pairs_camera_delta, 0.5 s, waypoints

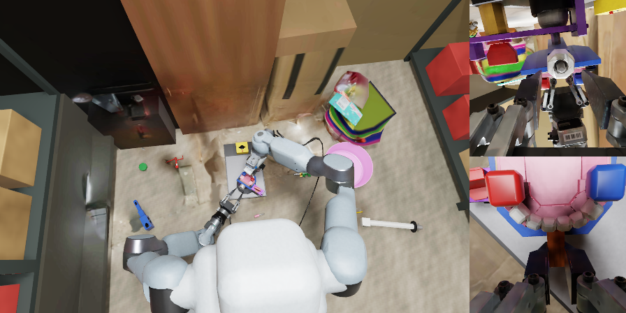R 93 80 1461, -9 47 88, -82 -53 20, 13. L 23 171 1412, 56 -71 42, -80 -59 7, 36. Camera 1493, -1 -34 -94

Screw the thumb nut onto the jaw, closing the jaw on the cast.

R: position x=+1 y=-1 z=+0 rotation rx=+0.1 ry=+0.0 rz=+0.1 grip=-13 | L: position x=-11 y=+15 z=-10 rotation rx=-2.0 ry=+2.9 rz=-1.6 grip=+1
